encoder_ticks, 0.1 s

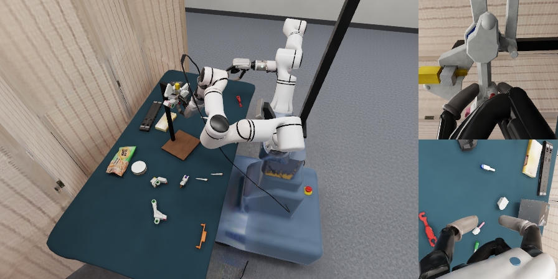R joints -5 -53 6 -105 -101 85 -3, 284 -376 239, 48 31 -82, 85 9 52, 29, tips 14 94 120, 4 122 150, -8 77 94, -25 82 78, -43 76 77. L joints -75 -65 -74 -95 -87 80 -29, 471 36 367, 99 -16 -1, 0 3 -100, 22, tips 18 96 115, 44 116 141, 34 76 79, 51 74 70, 61 81 51. Camera 133 785 1053, 15 -63 -76, -97 -24 0
1993,1448,2114,850,904,3020,2013,29,14,94,120,4,122,150,-8,77,94,-25,82,78,-43,76,77,1189,1304,1203,962,1061,2958,1716,22,18,96,115,44,116,141,34,76,79,51,74,70,61,81,51

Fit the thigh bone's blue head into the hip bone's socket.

1993,1448,2114,850,904,3020,2013,36,14,94,120,4,122,150,-8,77,94,-25,82,78,-43,76,77,1278,1280,1162,946,1040,2893,1734,0,18,95,116,44,116,141,34,76,79,51,74,70,61,81,51
